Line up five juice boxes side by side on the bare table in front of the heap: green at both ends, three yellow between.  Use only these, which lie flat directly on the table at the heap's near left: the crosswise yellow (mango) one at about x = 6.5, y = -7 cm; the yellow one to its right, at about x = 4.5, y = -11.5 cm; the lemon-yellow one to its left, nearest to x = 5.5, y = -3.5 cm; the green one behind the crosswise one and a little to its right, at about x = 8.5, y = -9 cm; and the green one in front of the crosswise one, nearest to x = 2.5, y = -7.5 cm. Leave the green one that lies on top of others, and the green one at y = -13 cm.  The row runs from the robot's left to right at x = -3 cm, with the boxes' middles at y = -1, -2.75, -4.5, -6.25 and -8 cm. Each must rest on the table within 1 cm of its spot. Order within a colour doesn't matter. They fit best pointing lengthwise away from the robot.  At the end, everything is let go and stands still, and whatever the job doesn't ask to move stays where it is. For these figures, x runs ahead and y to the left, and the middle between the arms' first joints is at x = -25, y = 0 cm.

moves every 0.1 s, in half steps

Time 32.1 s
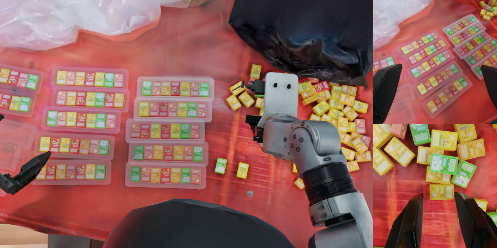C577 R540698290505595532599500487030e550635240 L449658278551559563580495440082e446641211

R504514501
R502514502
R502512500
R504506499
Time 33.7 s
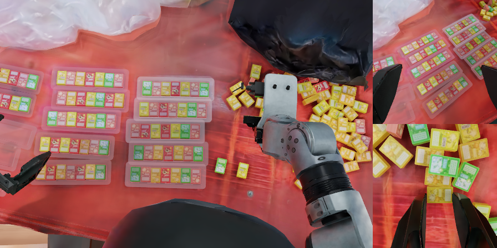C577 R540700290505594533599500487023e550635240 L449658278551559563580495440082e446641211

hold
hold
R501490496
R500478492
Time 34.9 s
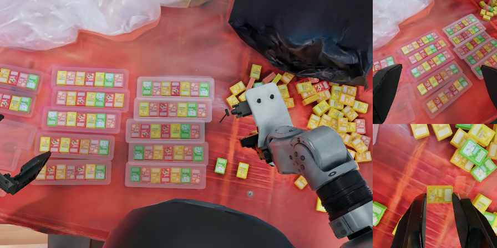C577 R536694284490595531595500532023e558633238 L449658278551559563580495440082e446641211

R479496478500452500490
R479496478500454500490
R479496480502454500490
R481496478502454502490
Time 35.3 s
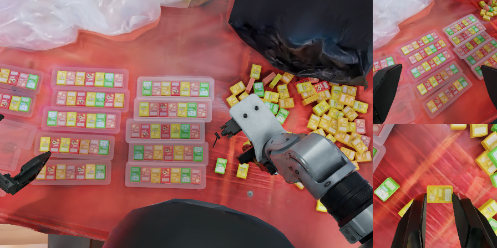C577 R533694280482595527582500558023e561630238 L449658278551559563580495440082e446641211

R479498480502452502490
R479498480500452502490
R479500480500454502490
R483502477500454500490
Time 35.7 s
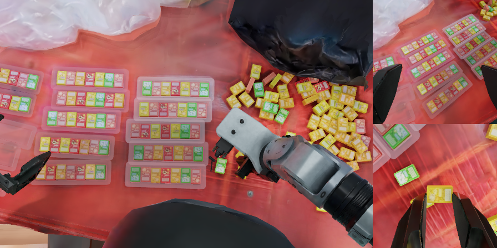C577 R529694276474595520562501579023e564627240 L449658278551559563580495440082e446641211

R483502479502456500490
R486502483502462502490
R489502488502470502490
R492502492502474502490
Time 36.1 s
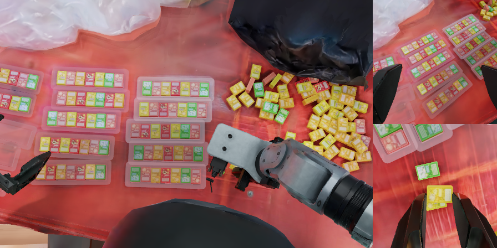C577 R526695273470594513542501591023e564625241 L449658278551559563580495440082e446641211

R492504494502474500490
R492504494502476502490
R495506497502480500490
R496506499500484502490
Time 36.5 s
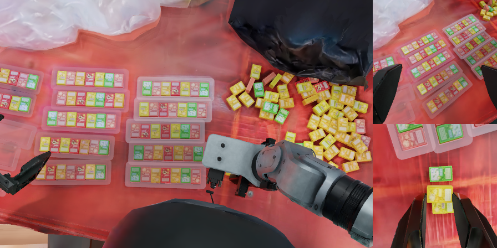C577 R525696271468594509528501596023e564625242 L449658278551559563580495440082e446641211

R503504503502492500490
R501500506
R499496506
R502496508
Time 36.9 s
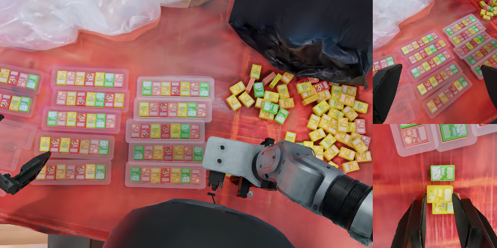C577 R525696271468594508525501597023e564625242 L449658278551559563580495440082e446641211

R501496506
R501496506
R501498506
R502498508
R502498508
R502498508
R501496506
R501496506
R501498506
R502504508
R504510507500500502490
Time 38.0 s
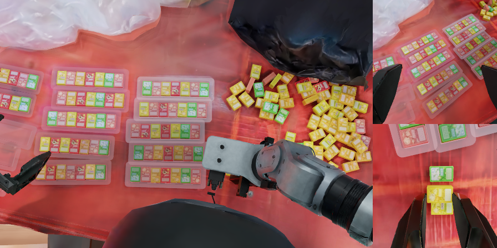C577 R525697271468594508525500597023e563625242 L449658278551559563580495440082e446641211

R504510507
R502514502500498500490
R502516500
R504512499
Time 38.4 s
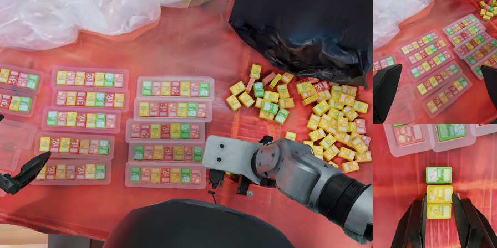C577 R525699272468594508523500597023e562626242 L449658278551559563580495440082e446641211

R504510501
R502510500
R502508500
R502504500
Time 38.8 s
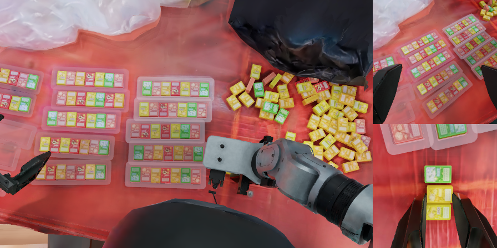C577 R525700272468594508523500597023e562626242 L449658278550559563580495440082e446641211

hold
hold
hold
hold
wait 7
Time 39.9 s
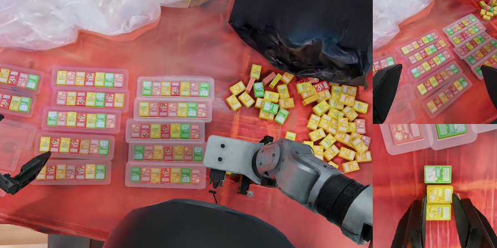C577 R525700272467594508524500597023e562626242 L449658278550559563580495440082e446641211

R500502498500498500514
R500502498500498500507
hold
hold
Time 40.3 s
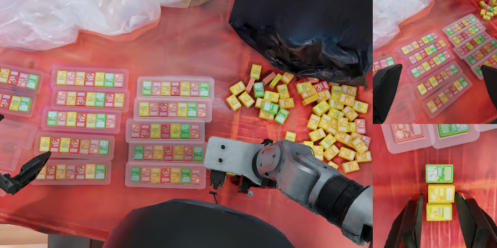C577 R525700272467594508523500597030e562626242 L449658278550559563580495440082e446641211

hold
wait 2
R500486500
R500474500
R499470504500512502500
